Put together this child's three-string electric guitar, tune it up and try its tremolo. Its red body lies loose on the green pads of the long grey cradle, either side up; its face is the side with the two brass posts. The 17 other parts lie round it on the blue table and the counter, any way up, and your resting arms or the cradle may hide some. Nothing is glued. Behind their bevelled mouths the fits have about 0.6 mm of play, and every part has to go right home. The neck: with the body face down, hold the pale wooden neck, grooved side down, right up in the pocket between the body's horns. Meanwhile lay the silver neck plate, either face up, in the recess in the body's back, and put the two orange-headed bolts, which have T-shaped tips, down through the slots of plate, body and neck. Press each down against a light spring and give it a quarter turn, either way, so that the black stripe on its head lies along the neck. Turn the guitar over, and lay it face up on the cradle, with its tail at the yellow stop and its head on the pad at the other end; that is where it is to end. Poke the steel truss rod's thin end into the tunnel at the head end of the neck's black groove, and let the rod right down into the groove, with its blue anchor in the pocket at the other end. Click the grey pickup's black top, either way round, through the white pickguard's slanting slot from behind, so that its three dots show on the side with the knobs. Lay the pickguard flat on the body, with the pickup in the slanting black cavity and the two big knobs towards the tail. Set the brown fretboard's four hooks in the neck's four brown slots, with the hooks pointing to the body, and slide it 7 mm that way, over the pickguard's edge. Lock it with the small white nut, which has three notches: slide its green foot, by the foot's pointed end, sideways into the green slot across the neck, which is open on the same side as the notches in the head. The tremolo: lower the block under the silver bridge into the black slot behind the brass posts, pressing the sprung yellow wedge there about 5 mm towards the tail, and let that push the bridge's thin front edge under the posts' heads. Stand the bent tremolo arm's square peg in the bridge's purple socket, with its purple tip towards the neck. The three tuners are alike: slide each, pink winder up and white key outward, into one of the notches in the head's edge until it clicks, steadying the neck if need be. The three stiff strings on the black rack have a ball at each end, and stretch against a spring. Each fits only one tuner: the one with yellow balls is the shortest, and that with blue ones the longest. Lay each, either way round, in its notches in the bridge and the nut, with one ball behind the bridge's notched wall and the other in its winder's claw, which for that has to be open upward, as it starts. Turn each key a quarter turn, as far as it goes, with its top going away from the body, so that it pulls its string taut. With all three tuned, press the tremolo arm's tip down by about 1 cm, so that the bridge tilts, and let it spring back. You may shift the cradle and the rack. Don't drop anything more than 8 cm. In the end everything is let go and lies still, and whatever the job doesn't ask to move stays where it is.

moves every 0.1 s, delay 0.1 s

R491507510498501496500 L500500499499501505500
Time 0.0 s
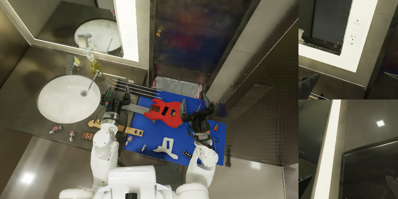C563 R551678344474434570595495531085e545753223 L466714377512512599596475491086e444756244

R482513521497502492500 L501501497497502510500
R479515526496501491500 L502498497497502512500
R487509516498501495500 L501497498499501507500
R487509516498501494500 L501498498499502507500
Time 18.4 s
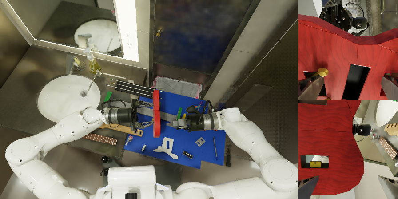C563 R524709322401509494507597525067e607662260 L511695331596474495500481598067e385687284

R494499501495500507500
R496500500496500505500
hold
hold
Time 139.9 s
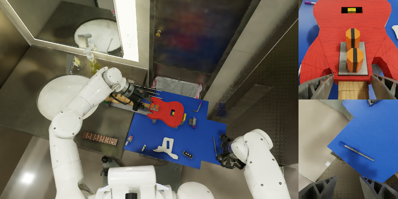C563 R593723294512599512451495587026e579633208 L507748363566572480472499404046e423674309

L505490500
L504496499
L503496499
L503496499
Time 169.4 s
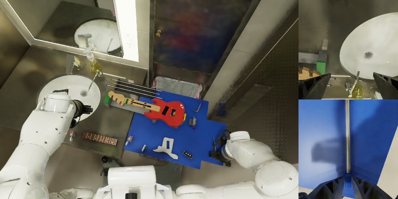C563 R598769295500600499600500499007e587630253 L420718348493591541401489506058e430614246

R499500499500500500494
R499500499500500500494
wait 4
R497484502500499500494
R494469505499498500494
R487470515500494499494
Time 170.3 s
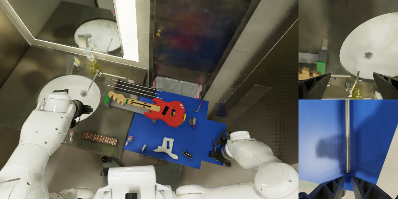C563 R597765294500600498600500500007e585628252 L420718348493591541401489506058e430614246

R479479521501490499494
R473483521501489500494
R484489513500493500494
R484489514500493500494
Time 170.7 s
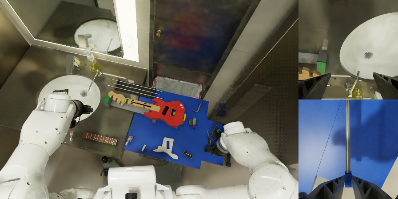C563 R589757301501600498599500512007e579624251 L420718348493591541401489506058e430614246

R479486518500491499494
R475484523500489499494e481491512
R484490514500493500494e482492512
R485490514500493500494
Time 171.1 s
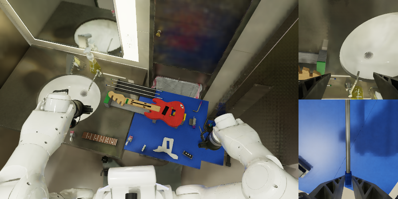C563 R581751307501600498597499524007e575622254 L420718348493591541401489506058e430614246

R479487518500491499494
R474484523500489499494
R483490514500493500494
R484491515500493500494e479494512
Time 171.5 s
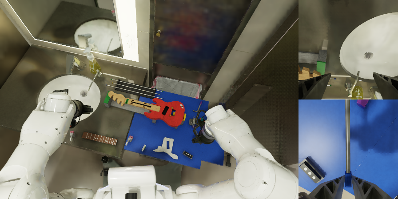C563 R572747314502600498593499536007e569620257 L420718348493591541401489506058e430614246

R479489519500491499494e473493516
R475488524500489498494
R483493515500493499494
R483494516500492500494
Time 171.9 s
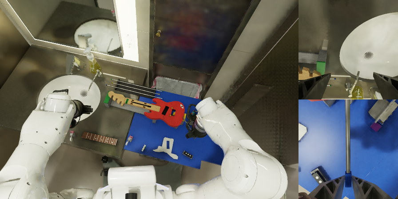C563 R564743320503600497589499546007e562618262 L420718348493591541401489506058e430614246

R477492520500490500494e479499514
R472491524500489500494e473499517
R483494516500493499494
R483496516500492499494
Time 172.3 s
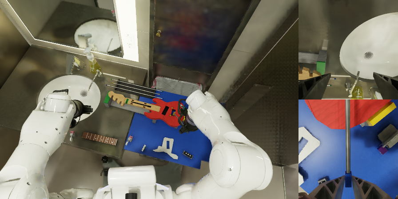C563 R555740327503600497582499557007e555618267 L420718348493591541401489506058e430614246

R476496520500489499494
R470496524500488500494e478504518
R482497516500493500494e480503512
R482499517500492499494
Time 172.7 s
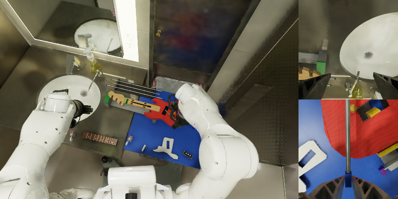C563 R546739334504600497574499568007e549619272 L420718348493591541401489506058e430614246

R476500521499490499494
R469501524500488500494
R481500516500493500494
R481502516500492500494
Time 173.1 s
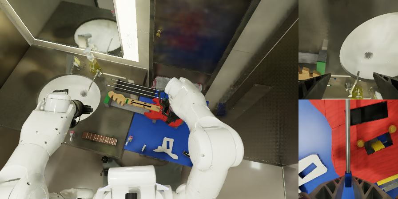C563 R537739341505600497564499577007e543622278 L420718348493591541401489506058e430614246

R476503521500490500494
R469505523499488500494e479514520
R481503516500492500494e483509512
R481503516500492500494
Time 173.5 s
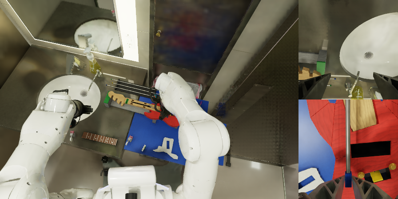C563 R527740348506600497553499585007e538626285 L420718348493591541401489506058e430614246

R476504520499490500494
R470505522499489500494
R480503516500493500494
R484502514500494500494
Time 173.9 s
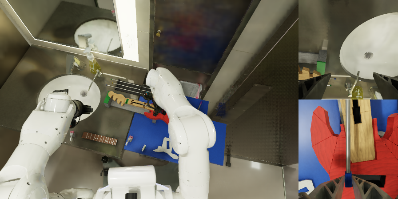C563 R519742354507600496542500591007e532632290 L420718348493591541401489506058e430614246

R485502513500494500494
R484503512500494500494
R487502510500495500494
R489501508500496500494
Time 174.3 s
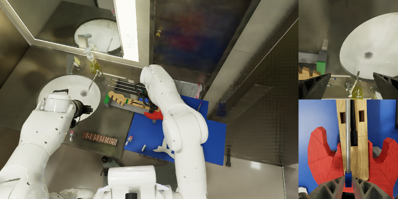C563 R513743359508600496535501594007e528636294 L420718348493591541401489506058e430614246

R491501507500497500494e502506506
R492501506e504506506
R493500504500498501494
R494500504
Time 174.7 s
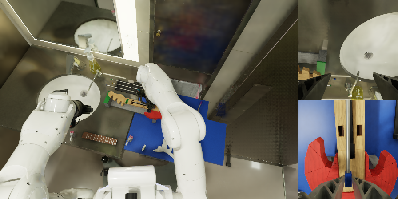C563 R510744361508600497531501595007e528638296 L420718348493591541401489506058e430614246

R494500505500498500494
R494501504500497500494
R496500503
R498500501
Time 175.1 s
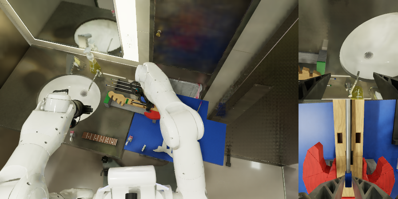C563 R509744362508600497529501596007e527640297 L420718348493591541401489506058e430614246

R498499501
R498500501
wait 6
R500502500
R499505500
R499506501
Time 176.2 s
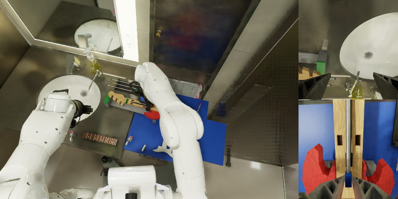C563 R508745363508600497528501596007e527640297 L420718348493591541401489506058e430614246

R499504501
R500502501
hold
hold
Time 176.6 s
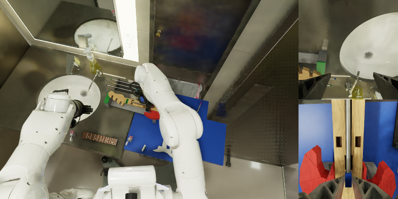C563 R508746363508600497528501596007e527641298 L420718348493591541401489506058e430614246

hold
R500503500
R500505500
R500506499
R500503499
hold
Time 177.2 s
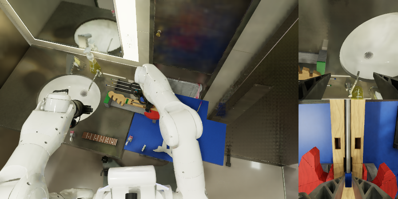C563 R508747363508600497528500596007e527642298 L420718348493591541401489506058e430614246

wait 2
R497500501
R494501502
R494501502
R495501501
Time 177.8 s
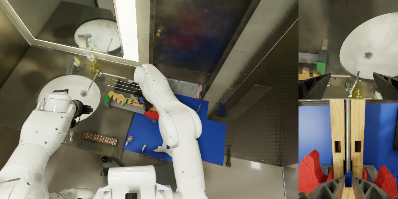C563 R507748363508600497528500596007e526642298 L420718348493591541401489506058e430614246

R494501501
R493501501
R495503501500500503494e510501503
R498505500501500505494e517499503
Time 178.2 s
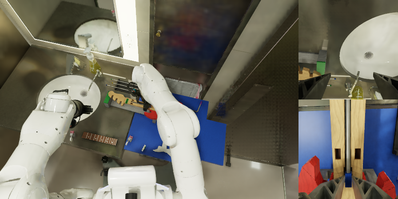C563 R504748364507600497528501596007e526643299 L420718348493591541401489506058e430614246

R501504499501500503494
hold
hold
hold
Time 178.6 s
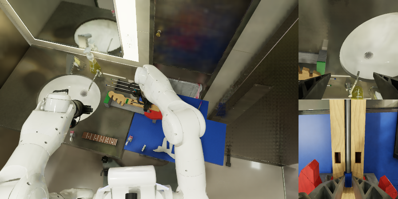C563 R504749364504600498528500596008e529643300 L420718348493591541401489506058e430614246

hold
R500500500499500500514
R500500500499500500512
R500500500500500500508
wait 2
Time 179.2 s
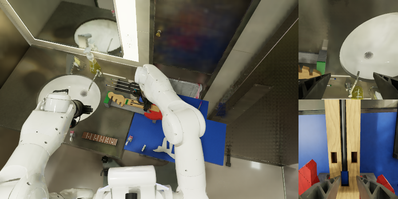C563 R504749364504600498528501596018e529643300 L420718348493591541401489506058e431614246

hold
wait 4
R499493500 L512503491497498499506
R499485500 L524505482494496498506
R500479504 L529506478493496498500
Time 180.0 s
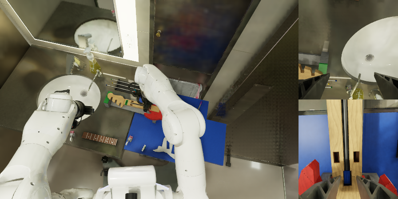C563 R504748363503600496528503596018e529642299 L423718346493592538401491504061e433614245

R502484507 L516504488496497499500
R502481506 L516504487496498499506
R503474504 L524506482493496499506
R503467506 L529507478492496499500
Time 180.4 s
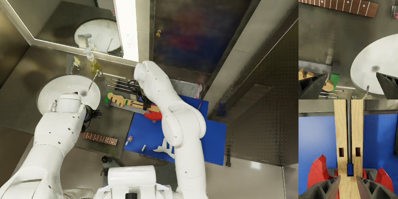C563 R504741362503600496528503596018e529640298 L432721339494595531400493499067e440613245

R503479506 L517504488496498499500
R513484502504501503508 L517503489495501499500
R524483496504502507508 L526504485491502498500
R529478495504503509500e545478481 L532505485490502498500
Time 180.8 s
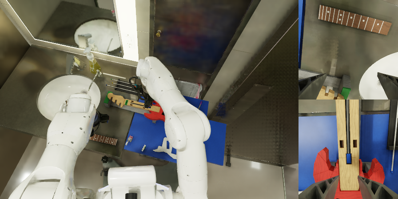C563 R507734362500600498528502596023e533636294 L441723332495598521400495498068e448613245

R531483493504503510510e547483481 L530504489491504498506
R532487492504502510509 L528503492491507497506
R534489490504502510505 L527503493491507497500e489501518
R522492495503502506500 L517502497495505498500
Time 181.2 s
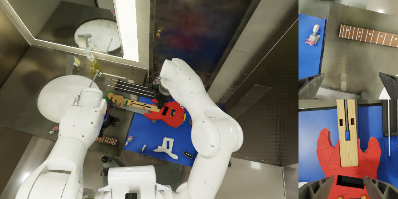C563 R519728358485599502531503595034e551629286 L453725327499600507400499505073e448614251

R523492496503502506510 L516501498495506497500
R527491494504502509509 L518501497493507497500
R537490493504504511505e547504475 L525501496492509495500e411529549
R523493496503502506500e531504484 L519500498494507496500e443525536
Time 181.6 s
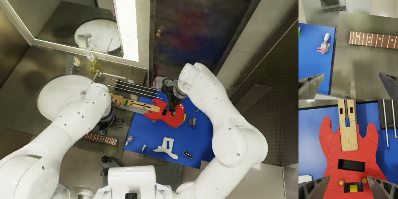C563 R530725355473596505534504594042e564628279 L459726326502600499401503513073e430617260

R522492496503502506510 L519499499495507495500e457530534
R527489493503502509509 L519500499494509495500
R536489492503503511505 L521501499493509495500
R522493496503502507500 L516500500496506496500
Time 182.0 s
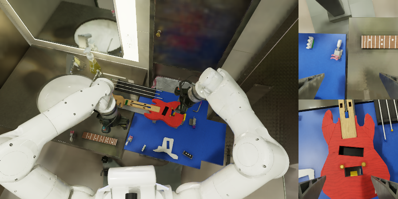C563 R540722352462592508535506593051e578630272 L466726325507599489403509523073e410631275

R523493497503502507510 L517501500497506495500e488527522
R529490494503502509509 L520502499496508495500
R537490493503504510505 L525504498494510494500
R523492497503502506500e520514484 L517501499497506495500
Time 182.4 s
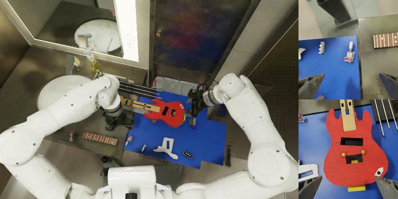C563 R550720348450586511537509593060e588635265 L473727324511598482407516533073e405643286

R524492497503502506510e520516486 L522504499498505495500
R529489495503502510509 L529507498499506496500
R537489494503504511505 L533511495499507495500
R525493498503503506500 L521506498500504497500
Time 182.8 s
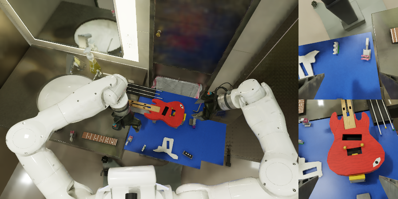C563 R561717345440579513537512592069e596641259 L483730323515596478412523541073e406652294

R511496502502501501500 L521508497502502499500
R503497502 L528512497504501499500
R502499503 L533516492504502499500
R502499503 L519509495
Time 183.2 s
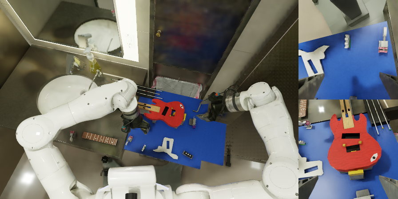C563 R565715344437576515538513592069e598644257 L493734323517597482413523544073e411656298

R503499503 L518510495504499500500
R503499503 L525515496508496501500
R502499502 L531519490508497501500e522496507
R501499502 L518511493504499501500e514494503
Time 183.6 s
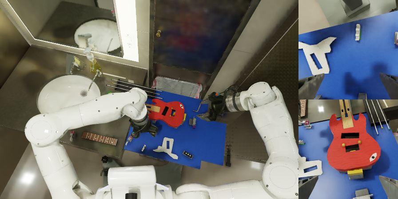C563 R565715344438577515538512592069e598644257 L503740321517598491412519543073e416657301

L515512495506498502500
L523516497510494502500
L526518491510495502500
L525518492510495502500
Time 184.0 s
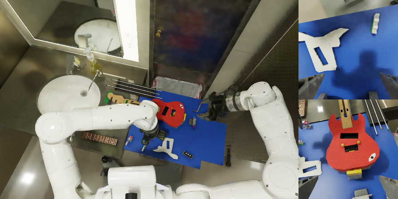C563 R565715344438577516538512592069e598643257 L513746319514599503409512539073e425655303

Re496495500 L525518493510495502500
Re496495500 L523517493510495502500
L513510496506497501500
L510508497504498501500
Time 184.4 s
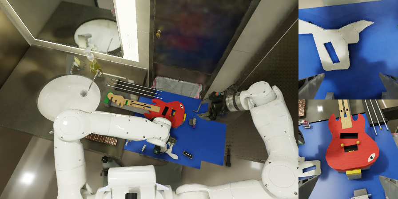C563 R565715345438577516538511592069e598643257 L522752317511598517406505533073e438655305

L512508500505497501500
L512508498505498501500
L509507500504498500500
L507506500503498500500
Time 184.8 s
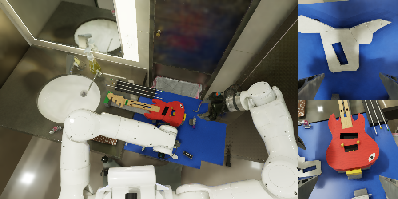C563 R565715345438577516538512592069e598643257 L527755316510597524405502531073e446655305

L506504500503498500500
L505503500503498500500
L504504500
L504504500502499501500
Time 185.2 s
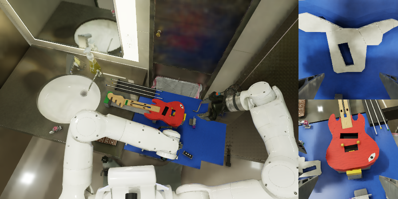C563 R565715345438577516538512592069e597642257 L530757315509596528404501528073e450655305

L505503500502498501500
L503502500
Re497496500
Re497496500
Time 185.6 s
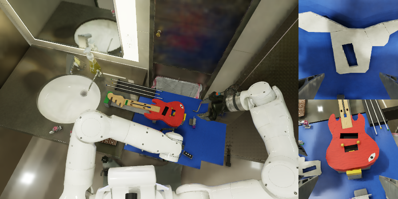C563 R565715345438577516538512592069e597642257 L531758315508595530404500527073e453655304

hold
hold
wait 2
L501509503501500499500
L502516505
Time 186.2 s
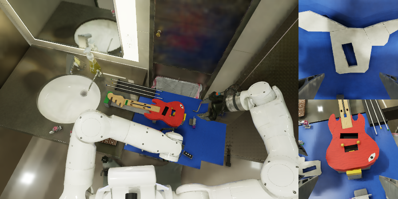C563 R565715345438577516538512592069e597642258 L531759316508595530404500527073e453656305

L501517503
L502513504
L502511504501500500500
L501509503
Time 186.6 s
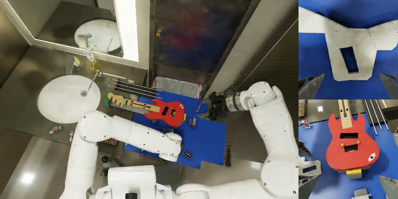C563 R565715345438577516538512592069e597642258 L532765317508595531404500526073e455659305

L501506501
L501505502
L502506503
L501507503e500510504
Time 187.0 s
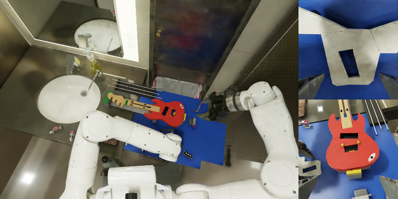C563 R565715345438577516538512592069e597642258 L532768318508595531404499526073e456660306

L501506502e499511504
L501503500
hold
hold
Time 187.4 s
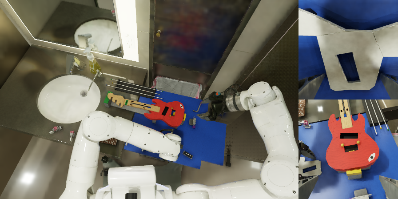C563 R565715345438577516538512592069e597642258 L532770319508595531404499527073e456663307

hold
L501500500500500500460
L500500500500500500460
L500500500500500500460
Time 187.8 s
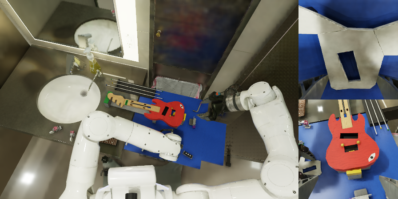C563 R565715345438577516538512592069e597642258 L532770319508595531404500526058e456663307

L500500500500500500460
L500500500500500500460
L500500500500500500460
hold
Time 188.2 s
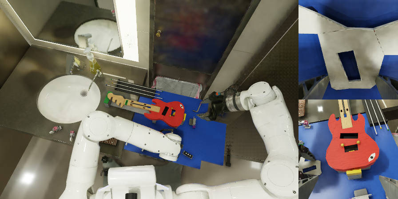C563 R565715345438577516538512592069e597642258 L532770319508595531404500526057e455663307

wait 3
L500485501500502498490
L499470503500504496490
L500476503500503496490
L498483504500506492490
L496483508500511488490
